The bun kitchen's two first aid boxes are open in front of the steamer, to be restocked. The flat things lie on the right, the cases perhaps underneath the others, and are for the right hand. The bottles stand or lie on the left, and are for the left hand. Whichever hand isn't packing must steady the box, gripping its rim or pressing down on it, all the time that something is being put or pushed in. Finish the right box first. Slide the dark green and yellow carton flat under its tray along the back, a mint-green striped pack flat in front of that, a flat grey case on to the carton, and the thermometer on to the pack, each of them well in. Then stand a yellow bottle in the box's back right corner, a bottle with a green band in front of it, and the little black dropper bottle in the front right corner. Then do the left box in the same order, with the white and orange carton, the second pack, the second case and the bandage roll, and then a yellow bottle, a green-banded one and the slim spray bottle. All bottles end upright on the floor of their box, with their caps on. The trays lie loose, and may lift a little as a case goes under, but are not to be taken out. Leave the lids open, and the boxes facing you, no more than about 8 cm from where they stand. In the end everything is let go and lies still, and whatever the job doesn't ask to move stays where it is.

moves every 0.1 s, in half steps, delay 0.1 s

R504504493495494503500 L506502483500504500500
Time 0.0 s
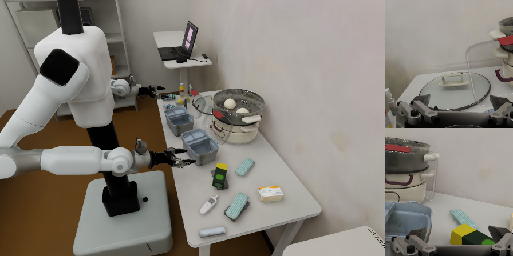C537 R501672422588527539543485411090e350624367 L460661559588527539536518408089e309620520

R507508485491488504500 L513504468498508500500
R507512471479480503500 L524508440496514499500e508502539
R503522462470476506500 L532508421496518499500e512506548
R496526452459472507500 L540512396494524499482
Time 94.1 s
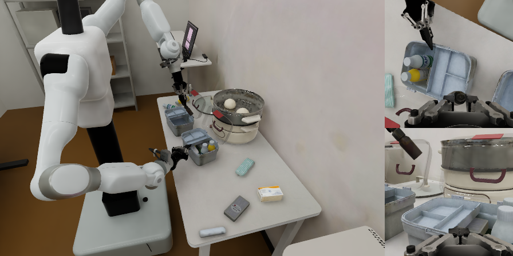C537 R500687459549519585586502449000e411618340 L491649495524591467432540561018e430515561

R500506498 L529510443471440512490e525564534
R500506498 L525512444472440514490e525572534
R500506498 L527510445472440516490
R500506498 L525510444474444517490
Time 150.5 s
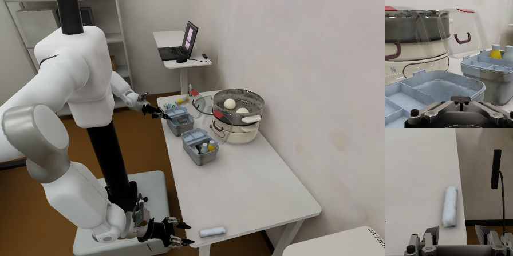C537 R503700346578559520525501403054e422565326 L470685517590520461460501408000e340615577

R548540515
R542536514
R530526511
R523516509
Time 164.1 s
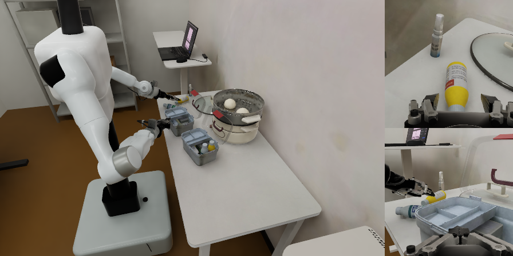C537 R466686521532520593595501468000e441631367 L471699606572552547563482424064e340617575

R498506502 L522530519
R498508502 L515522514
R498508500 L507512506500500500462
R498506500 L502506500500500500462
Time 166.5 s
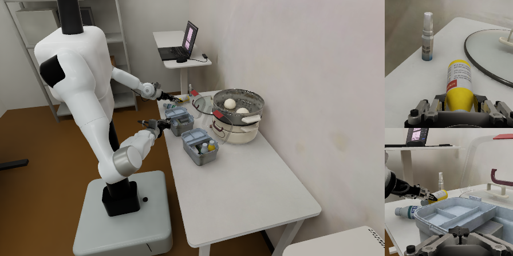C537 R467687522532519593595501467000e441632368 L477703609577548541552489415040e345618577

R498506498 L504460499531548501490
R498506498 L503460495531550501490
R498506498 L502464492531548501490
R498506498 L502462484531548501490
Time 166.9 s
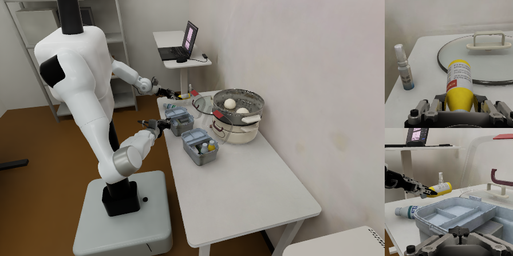C537 R467687522532519593595501468000e441632368 L479695608588542521520509402040e345606585

R498506498 L500462480531548501490
R498506498 L501460476531550499490e511454525
R498506498 L500462473531550499490e512458521
R498506498 L499462469529548498490
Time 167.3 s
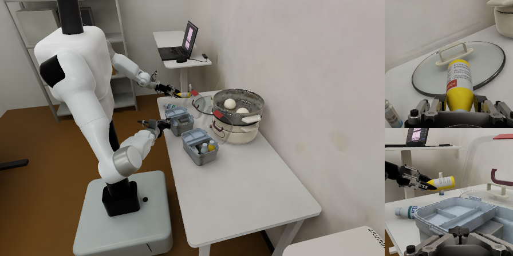C537 R467687522532519593595501468000e441632368 L479688602592540497483531406040e348596591

R498506498 L498458465529548498490
R498506498 L497460458531550499490
R498506498 L498458456531550499490
R498506498 L497458450530548496490
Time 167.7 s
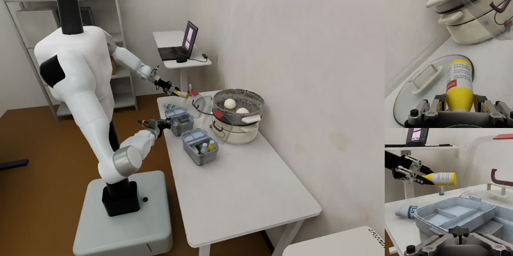C537 R467687522532519593595501468000e441632368 L477682595587543476456548424040e351587595

R498506498 L494458443528550496490
R498506498 L493458439528550496490
R498506498 L493458441530550494490
R498506498 L494458435530550493490e511470507
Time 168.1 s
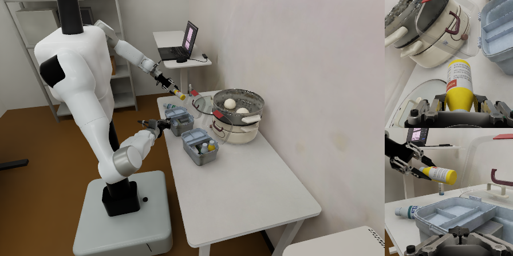C537 R467687522532519593595501468000e441632368 L474675583573551455432563462040e355578598

R498506498 L495458433528550492490e509474504
R498506498 L494460427528550492490
R498506498 L494462425531550491490
R498506498 L499464422531548489490
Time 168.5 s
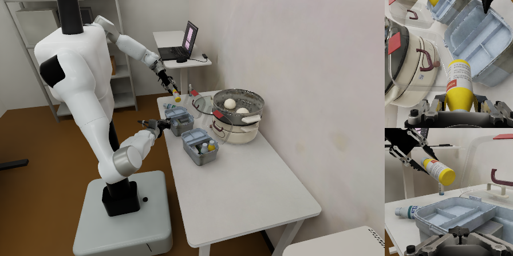C537 R467687522532519593595501468000e441632368 L472669570557560444429570503040e357573599

R498506498 L503464423532546487490
R498506498 L508466420533544483490
R498506498 L512470419533544481490
R498506498 L520474422535542479490
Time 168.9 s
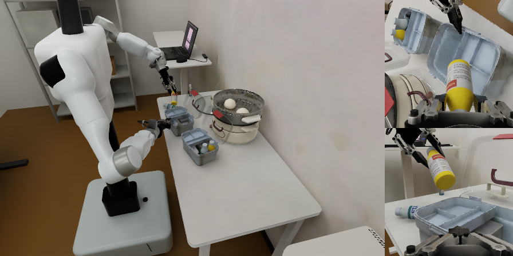C537 R467687522532519593595501468000e441632368 L471666556543571444442569543040e357575599

R498506498 L525474426536538475490
R498506498 L530478429539536474490e516552493
R498506498 L532486431541534474490e526554492
R498506498 L537490435542532477490
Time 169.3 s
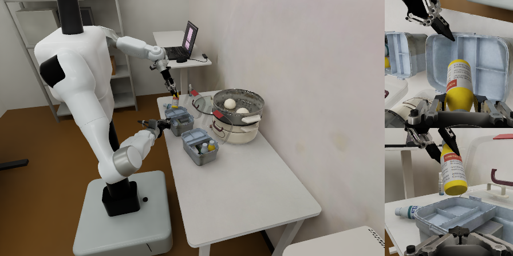C537 R467687522532519593595501468000e441632368 L475664544541580456468558575040e359588597

R498506498 L541494435542530477490
R498506498 L544496434542532477490e557562484
R498506498 L543498436542532479490e567548486
R498506498 L540500439539532480490
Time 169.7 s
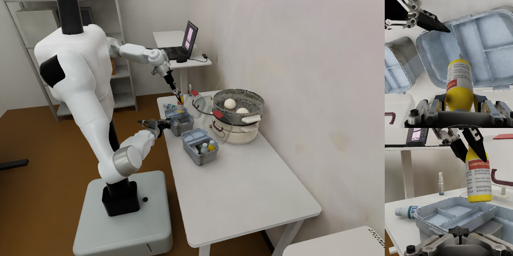C537 R467687522532519593595501468000e441632368 L484665534547585474494532594040e368602593

R498506498 L536500439536532484490
R498506498 L530500449531526489490e575492505
R498506498 L526500459525522489490
R498506498 L519498471518516492490
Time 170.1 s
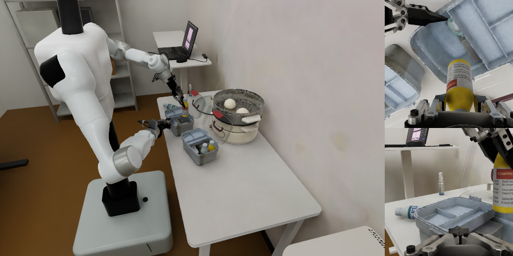C537 R467687522532519593595501468000e441632368 L491666524551585486516507599040e382607592

R498506498 L511498480511512496490e536484504
R498506498 L506496493507506497490e519484506
R498506498 L504496499
R498506498 L502496502
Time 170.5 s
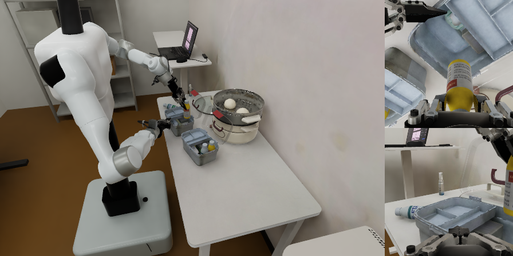C537 R467687522532519593595501468000e441632368 L492667520552584488522499597040e389605592

R498506498 L502494500
R498506498 L504494501
R498506498 L504494501
R498506498 L502494500
R498506498
R498506498
R498506498
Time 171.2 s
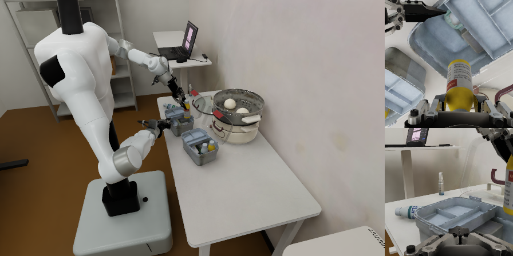C537 R467687522532519593595501468000e441632368 L493667520553584489522499597040e389605592

R498506498
R498506498
R498506498
R498506498 L500512498
R498506498 L500524498
R498506498 L499546496
R498506498 L497560493501500504490e522490501
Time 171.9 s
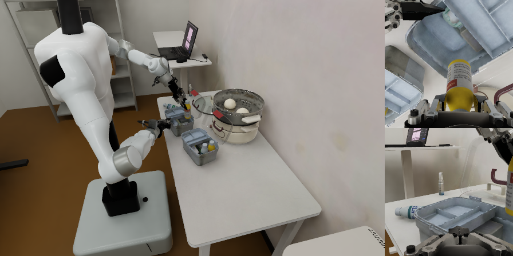C537 R467687522532519593595501468000e441632368 L494668520554583489522499597040e389605592

R498506498 L497566493e526486502
R498506498 L501562496
R498506498 L502556498
R498506498 L499554496
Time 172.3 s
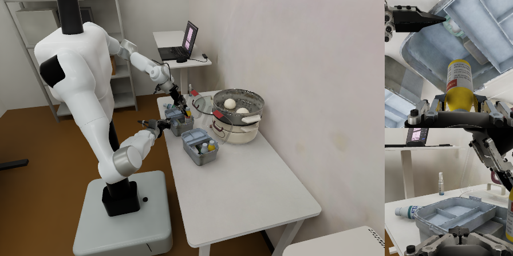C537 R467687522532519593595501468000e441632368 L495680519553584489522498598040e393605591

R498506498 L498548498e519496498
R498506498 L498542498e520490500
R498506498 L500532500
R498506498 L500528498
